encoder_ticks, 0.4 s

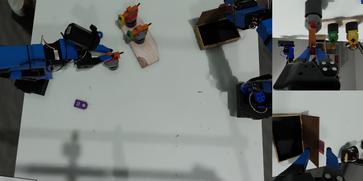R joints 72 -14 30 39 3, 237 -220 133, 52 21 -83, 76 31 56, 32. L joints -27 -48 71 6 93, 83 105 109, 29 -82 -49, 94 34 -1, 11. Camera -118 1 722, 16 2 -99, 12 -99 0
2866,1891,2391,2490,2082,32,1741,1506,2859,2114,3109,11

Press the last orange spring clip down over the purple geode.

2866,1891,2391,2490,2082,33,1738,1543,2901,2038,3102,0
